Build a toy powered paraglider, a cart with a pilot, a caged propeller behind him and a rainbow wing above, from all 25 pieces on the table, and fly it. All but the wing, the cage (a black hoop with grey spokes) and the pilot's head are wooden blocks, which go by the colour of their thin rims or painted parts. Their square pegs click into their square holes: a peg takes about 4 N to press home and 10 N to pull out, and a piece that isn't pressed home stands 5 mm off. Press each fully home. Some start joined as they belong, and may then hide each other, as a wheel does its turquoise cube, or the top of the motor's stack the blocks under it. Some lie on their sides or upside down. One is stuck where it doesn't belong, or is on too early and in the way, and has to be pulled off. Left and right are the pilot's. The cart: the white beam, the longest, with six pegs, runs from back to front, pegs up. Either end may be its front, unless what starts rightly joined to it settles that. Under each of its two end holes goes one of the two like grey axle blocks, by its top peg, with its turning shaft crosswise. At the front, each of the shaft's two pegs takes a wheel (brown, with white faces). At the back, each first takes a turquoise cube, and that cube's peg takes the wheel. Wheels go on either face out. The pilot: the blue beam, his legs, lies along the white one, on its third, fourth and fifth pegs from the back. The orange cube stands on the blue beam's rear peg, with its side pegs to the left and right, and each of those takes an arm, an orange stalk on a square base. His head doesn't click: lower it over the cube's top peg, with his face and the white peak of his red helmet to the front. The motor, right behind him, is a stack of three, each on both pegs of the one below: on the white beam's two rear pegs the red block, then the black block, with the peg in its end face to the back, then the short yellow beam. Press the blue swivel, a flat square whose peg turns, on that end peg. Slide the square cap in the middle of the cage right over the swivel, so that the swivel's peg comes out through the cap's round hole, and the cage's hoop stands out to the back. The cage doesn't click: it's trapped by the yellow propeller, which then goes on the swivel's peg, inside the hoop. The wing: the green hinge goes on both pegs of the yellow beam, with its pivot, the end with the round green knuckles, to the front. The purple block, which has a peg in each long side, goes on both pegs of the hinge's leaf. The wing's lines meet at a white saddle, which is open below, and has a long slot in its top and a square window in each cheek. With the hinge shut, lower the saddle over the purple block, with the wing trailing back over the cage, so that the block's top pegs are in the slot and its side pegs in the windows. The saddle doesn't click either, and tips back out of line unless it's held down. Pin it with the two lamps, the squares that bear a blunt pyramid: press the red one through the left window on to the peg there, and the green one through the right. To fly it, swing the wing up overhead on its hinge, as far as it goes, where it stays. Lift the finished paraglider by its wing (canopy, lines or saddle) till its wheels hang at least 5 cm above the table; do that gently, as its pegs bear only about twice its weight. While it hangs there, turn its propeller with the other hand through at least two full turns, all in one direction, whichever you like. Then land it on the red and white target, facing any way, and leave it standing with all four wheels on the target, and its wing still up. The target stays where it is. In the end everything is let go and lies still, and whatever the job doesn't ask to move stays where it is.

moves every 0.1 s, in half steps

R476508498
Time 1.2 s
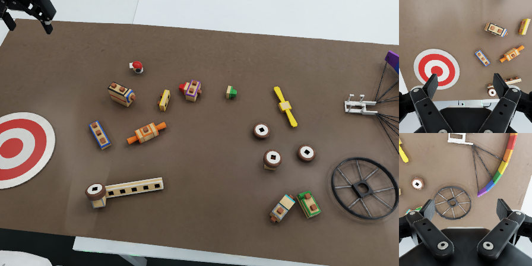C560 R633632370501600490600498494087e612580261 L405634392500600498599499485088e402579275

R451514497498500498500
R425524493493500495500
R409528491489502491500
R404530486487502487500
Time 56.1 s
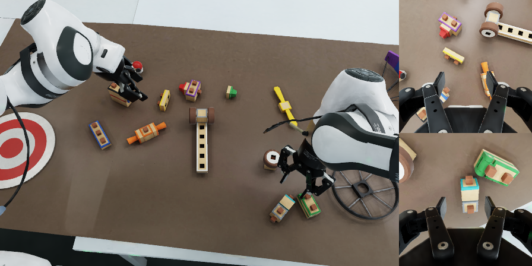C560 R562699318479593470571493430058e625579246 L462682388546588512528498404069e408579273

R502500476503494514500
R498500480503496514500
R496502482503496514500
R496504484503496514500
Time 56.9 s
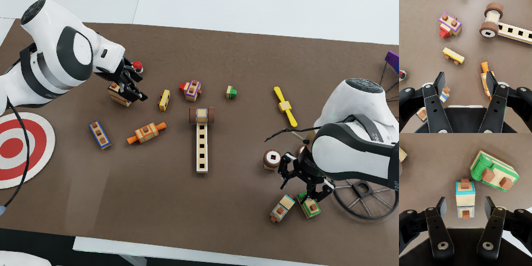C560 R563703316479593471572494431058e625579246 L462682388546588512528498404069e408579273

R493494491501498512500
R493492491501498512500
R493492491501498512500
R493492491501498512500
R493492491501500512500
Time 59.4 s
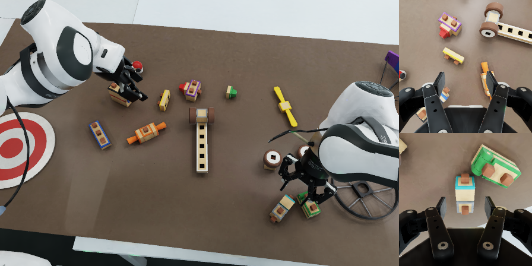C560 R562702315474592471573499432058e628579244 L462682388546588512528498404069e408579273

R496538496
R492542497
R489540495
R488534497
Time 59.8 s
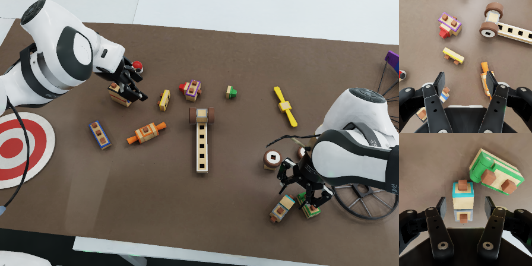C560 R562707314475592471573498431058e625579246 L462682388546588512528498404069e408579273

R490526497
R490522499
R490522499
R490522499
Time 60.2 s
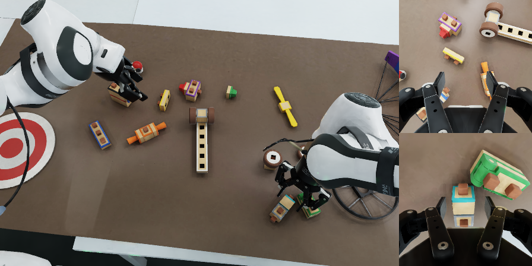C560 R562710313476592471573497432058e622578248 L462682388546588512528498404069e408579273

R492518499
R494512501
R494506503
R494502503
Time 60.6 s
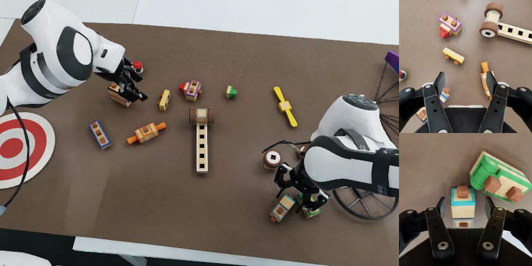C560 R562712313476593471573497432058e621578249 L462682388546588512528498404069e408579273

R492502503
R492502503
R494500501
R496500500500500502460
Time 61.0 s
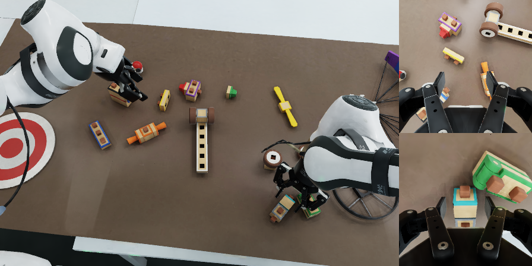C560 R561712313475592471573498432058e621578249 L462682388546588512528498404069e408579273

R498500500500500502460
R500500500500500500460
R500500500500500500460
R500500498500500500468
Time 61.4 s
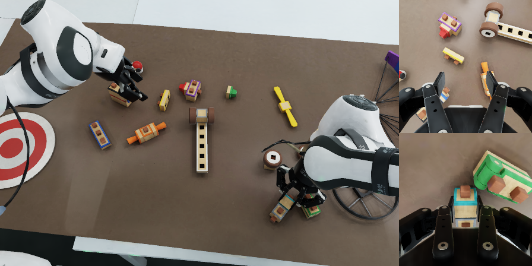C560 R561712314475592471573499432032e622578249 L462682388546588512528498404069e408579273

R500500498500500500468
R500500498500500500468
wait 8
R500474502
R498448504
R494426525504486504490
R492406543509474505490
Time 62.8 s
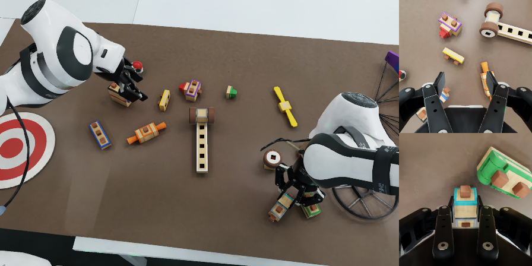C560 R559709315475592471575500434032e622578249 L462682388546588512528498404069e408579273

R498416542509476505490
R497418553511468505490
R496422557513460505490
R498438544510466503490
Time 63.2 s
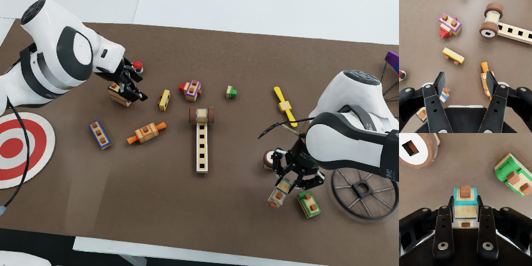C560 R556699322474593473584508446030e623579248 L462682388546588512528498404069e408579273

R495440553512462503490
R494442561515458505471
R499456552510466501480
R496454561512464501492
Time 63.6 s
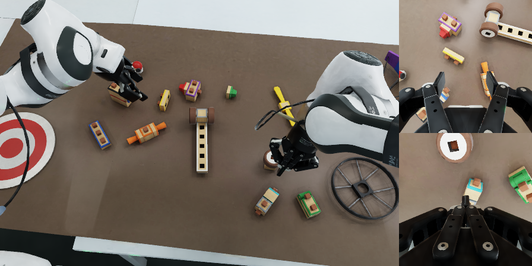C560 R553691328472593475591517462000e623579249 L462682388546588512528498404069e408579273

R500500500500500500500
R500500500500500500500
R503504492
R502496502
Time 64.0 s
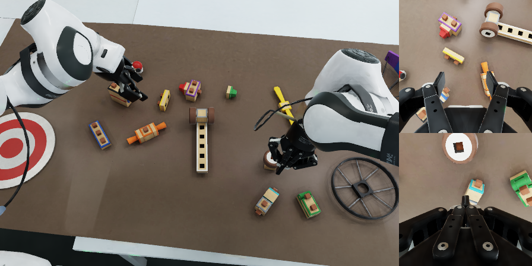C560 R553691328472593475592518465000e622579250 L462682388546588512528498404069e408579273

R500492504
R500492504
R501498492496512496530
R500504482491522493530
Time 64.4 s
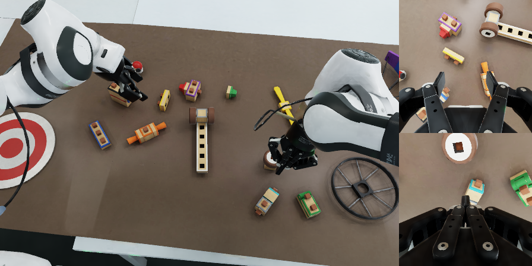C560 R553691328472593475592517464001e622579250 L462682388546588512528498404069e408579273

R499516470485534487540
R498522462482540486540
R497516470487532487533
R498518478487532487520
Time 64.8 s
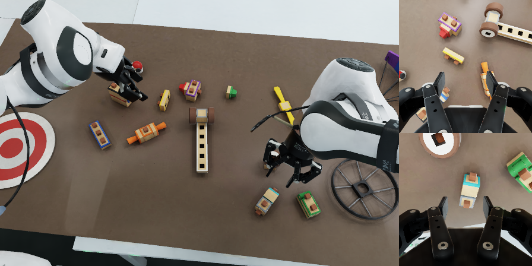C560 R552695323474592472585508448057e622579249 L462682388546588512528498404069e408579273

R499518486489530489507
R501520490489530487500
R504518496493524489500
R504520500495516490500
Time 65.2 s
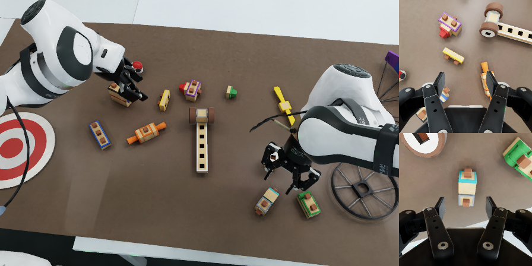C560 R552697321474592470579503439061e622579250 L462682388546588512528498404069e408579273

R502520502497512492500
R502522504497510494500
R502524504497510494500
R502522504497508494500
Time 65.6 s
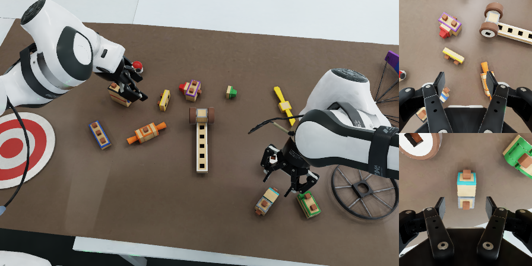C560 R551700320474592470577501436061e620578250 L462682388546588512528498404069e408579273

R505516506497506494500
R503510506499506494500
R503506508500506496500
R503502508500504496500
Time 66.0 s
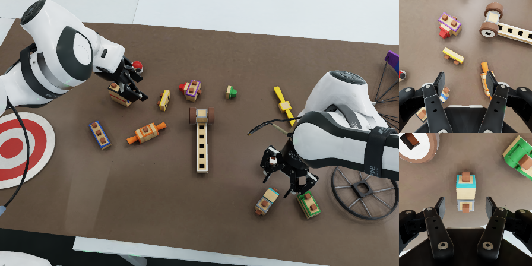C560 R552701320474592470577500436061e619578251 L462682388546588512528498404069e408579273

R503502506500504496500
R503502506500504496500
R503502506500504496500
R503502508
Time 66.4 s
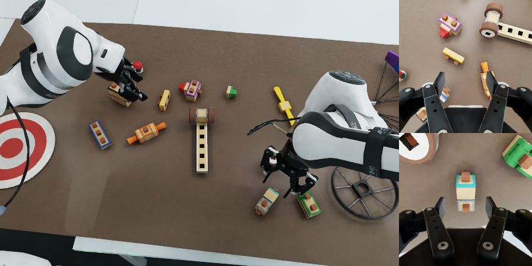C560 R552701320475592470576500435061e619578251 L462682388546588512528498404069e408579273

R503502506
R501500506
R500498504
R498496504
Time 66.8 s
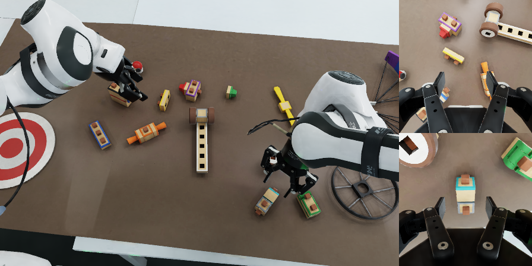C560 R552702320475592470575499434061e618578251 L462682388546588512528498404069e408579273

R498496502
hold
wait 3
R501512494498498500500
R499526490496496498500
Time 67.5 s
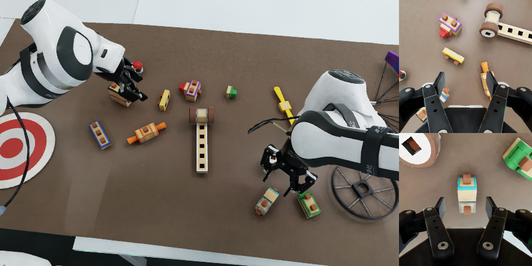C560 R552701321475592470575499434061e617578251 L462682388546588512528498404069e408579273

R499538486
R497546486
R495544488
R493540491502494502500
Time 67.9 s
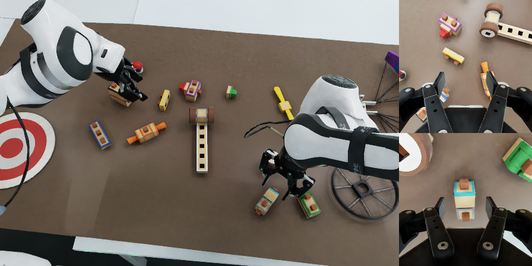C560 R552706320477592468575496434061e614578253 L462682388546588512528498404069e408579273

R493532491502494504500
R493528491504494504500
R495524490505494506500
R495524490505494506500
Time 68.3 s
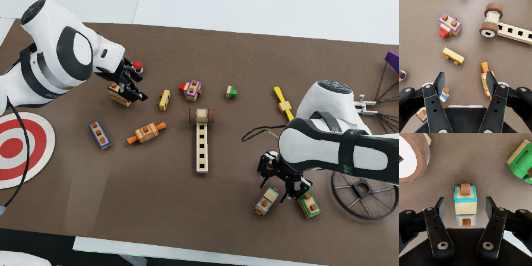C560 R551710319477592468575496434061e611578255 L462682388546588512528498404069e408579273

R495522490503494506500
R495516492502494504500
R497510494502494504500
R498506496504494504500
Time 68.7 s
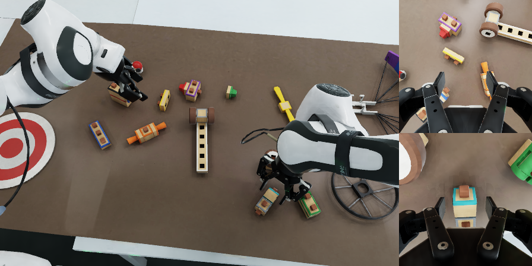C560 R551711318477592468575496434061e610578255 L462682388546588512528498404069e408579273

R498504496504494504500
R498504496504494504500
R498504496504494504500
R498504496504494504460
R497504494502496504460
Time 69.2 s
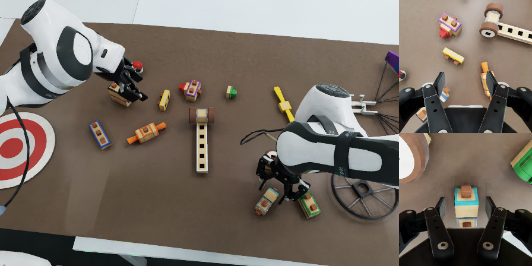C560 R551712319477592469576497435051e610578255 L462682388546588512528498404069e408579273

R499502494500498504460
R502500496500500502460
R502498498500500502468
R502498498500500502468
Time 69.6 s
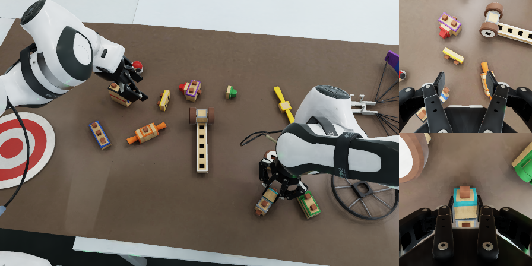C560 R550712318477592469576497436032e610578256 L462682388546588512528498404069e408579273

R502498498500500502468
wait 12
R500472498 L502480498496506496500
R498446500500498502490 L503458494491510491500
R487422509505486506490 L505430491484520483500
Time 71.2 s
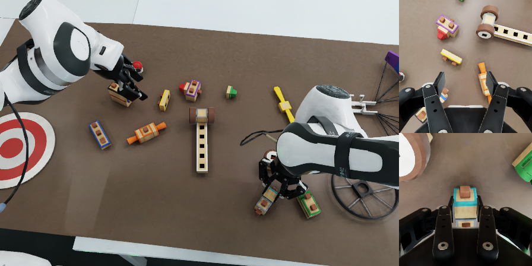C560 R550711319476592469577498436032e610578255 L463680387549587508524495403069e407579273

R480402516509472507490 L505412491480526478500
R468396523513460509490 L505404489477530474500
R464400526515454511490 L505404493475532472500
R463410530517450510490 L510412495473532471500
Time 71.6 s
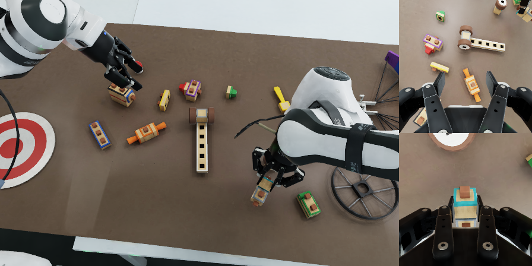C560 R544699323475592471587508451032e614578253 L464663382560579490507482402069e406579275

R463418532517450510490 L512420501473532471500
R463422536519450510490 L518428502473532469500
R462424538519450510490 L520430502473532469500
R462426540521452512490 L528432497473532469500
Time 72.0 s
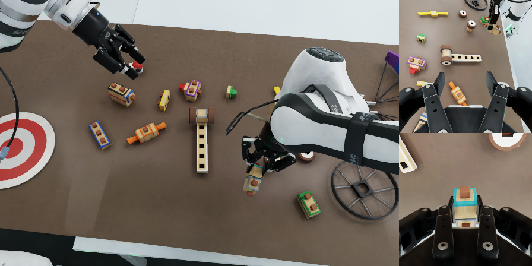C560 R536689328473593475595520475032e614578253 L467649378568566469487470406069e405581283

R462430542521454512490 L531434491473530469500
R460434542522456516490 L541452484473528469500
R458436544522458518490 L546470477475528470500
R454438547524460520490 L546498477482520478500
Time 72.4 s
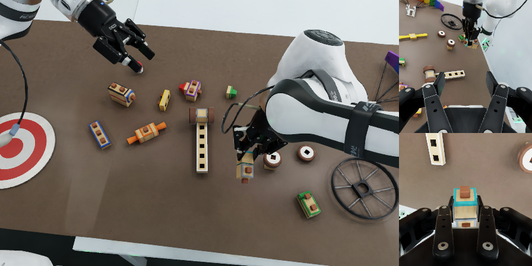C560 R530680334469593480595532501032e613578254 L473640373572550452468463413069e405583291

R448438547524462524490 L544518479487512487500
R445440550527466527490 L531520489491506495500
R443442550527468527490 L516516494494502499500
R441442550529470529490 L506512499
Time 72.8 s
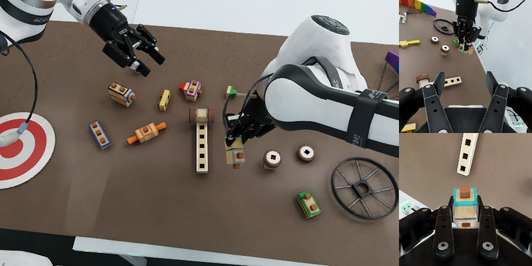C560 R523673340460591485588542520032e613578254 L478641371572545447462462416069e406585294

R441442550529472529490 L500512502
R439442550531474531490 L498512504
R439442550533476531490 L498512502
R439442550533478531490 L498512504
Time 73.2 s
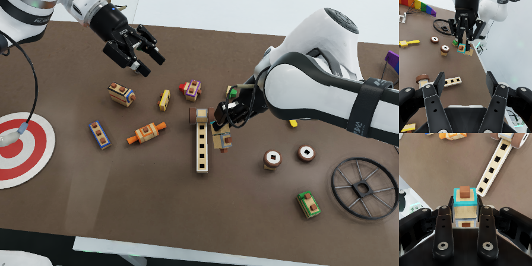C560 R513664347445583495575552542032e613578255 L478642371572545447462461416069e406585294

R437442549535480531490 L498510504
R437442549535482531490 L498506504
R437442551537482530490e470500503
R435444551539484530490e464500504
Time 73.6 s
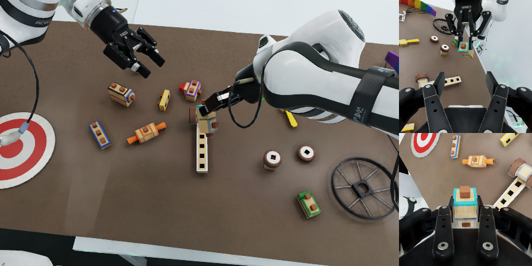C560 R505656354431572504560554559032e613579256 L478643371572544447463460416069e406585295

R435444555539486530490
R433446555541490528490
R431448551541490526490
R444460540530494517490
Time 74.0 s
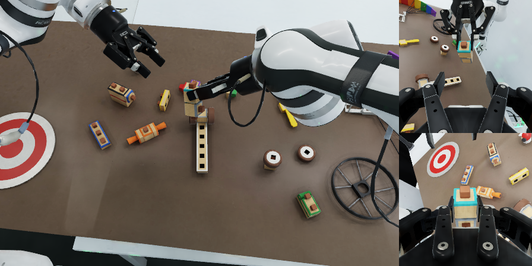C560 R498650360421560512549550571032e609579256 L478643372572544447463460416069e406585295

R449462535526494516490
R453462533523496514490
R455462533523496514490
R459466530521496512490
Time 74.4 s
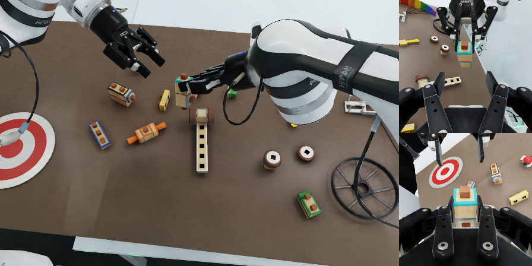C560 R493646364416552518544544578032e605579257 L478643372572544447463460416069e406585295

R466472522513498509490
R468476519509498505490
R470476517507498505490
R468474517507498505490
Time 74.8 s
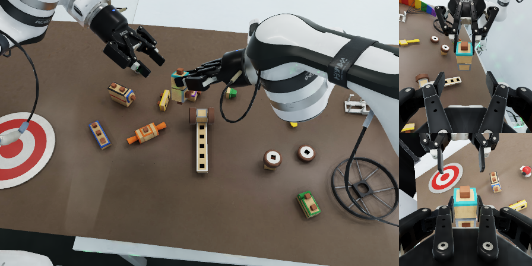C560 R491644367414548520542541581032e602579258 L478643372572544447463460416069e406585295

R467474515507498505490
R465474516504498504490
R465474514504498504490
R469478511
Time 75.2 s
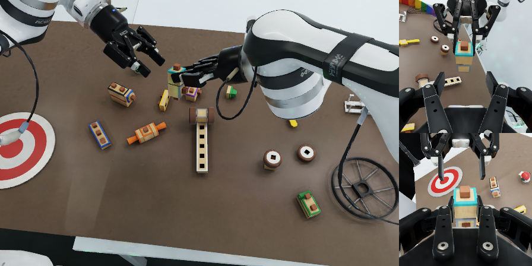C560 R489642368414546522542540582032e600579258 L478643372572544447463460416069e406585295

R475482509
R479484506
R480484504
R480484502
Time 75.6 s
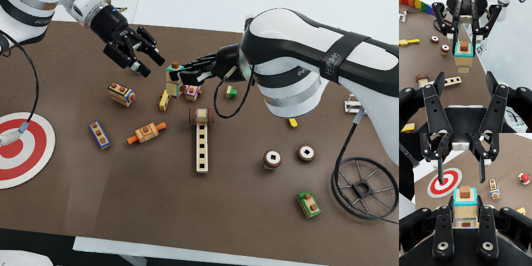C560 R488641369414546522542539582032e599580258 L478643372572544447463460416069e406585295

R482486502
R486492501
R492498501
hold
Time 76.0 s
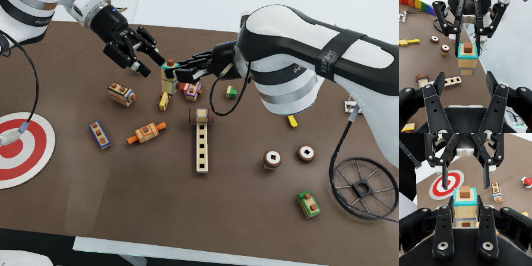C560 R485640369413545521541539582032e597580258 L478643372572544447463460416069e406585295

hold
hold
R504498500
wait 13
L511508491502502498500
L521514486504504496500
L528520479504504496500
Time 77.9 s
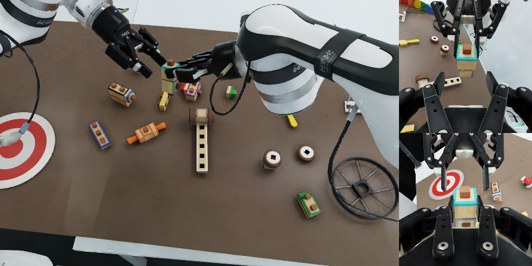C560 R486640370413545521541539582032e597580258 L480643371572545447463460416069e406585295

L530522477504504496500
R502498496 L526520477504502496500
R500498496 L522516478503502494500
L516510482503502494500
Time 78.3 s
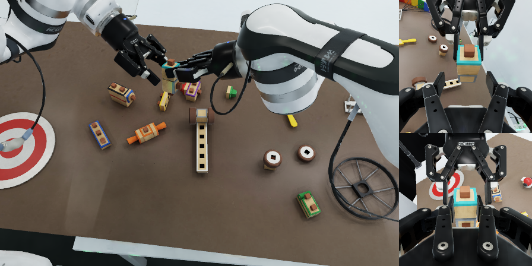C560 R486640370413545521541539582032e597580258 L484646368571545446462460417069e407585294

L515508484503500494500
R500502496 L515506486503500494500
R502504498 L515506486503500494500
R502504498 L515506486503500494500
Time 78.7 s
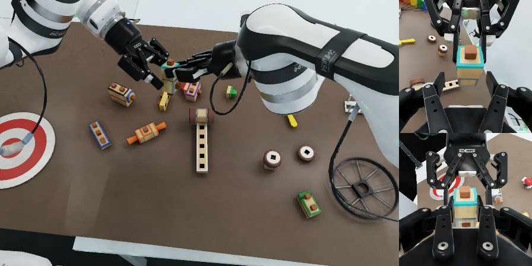C560 R486640369413545521540539582032e597580258 L485648367571545446462460417069e407584293

R502504498 L509502491503500494500
R502504498 L506500495503502494500
L502498498503502494500
L502498498503502494500
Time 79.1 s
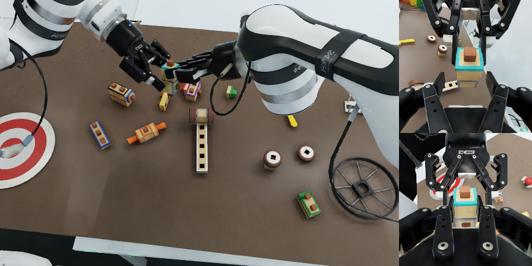C560 R486640369413545521540540582032e597580258 L486648366571545446462460417069e408584292

L502498498503502494500
L502498498503502494500
L502498498503502494500
L502498498503500494500
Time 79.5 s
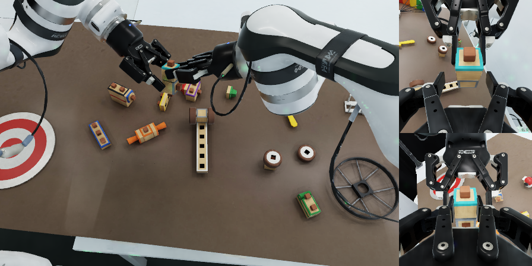C560 R486640369413545521540540582032e598580258 L486648366571545446461461416069e408584292

hold
hold
hold
hold
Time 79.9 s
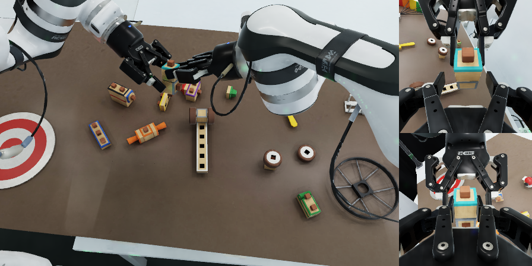C560 R486640369413545521540540582032e598580258 L487648365572544446460463416069e408584292

hold
hold
L498500502500500500460
L498500502498500500460
